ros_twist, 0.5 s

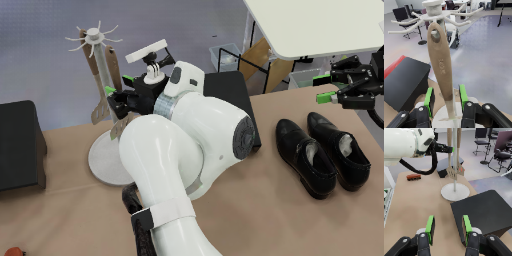R 473 -296 322, 25 92 -31, 97 -26 0, 48. L 586 119 314, 79 54 -29, 56 -83 -1, 42. Camera -10 93 857, 63 -14 -76, -22 -97 0

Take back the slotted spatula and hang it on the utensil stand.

right_twist: {linear: {x: 0.000, y: 0.000, z: 0.000}, angular: {x: 0.00, y: 0.00, z: 0.00}}
right_gripper: {position: 0.048}
left_twist: {linear: {x: -0.055, y: -0.041, z: 0.000}, angular: {x: 0.00, y: 0.00, z: 0.00}}
left_gripper: {position: 0.042}
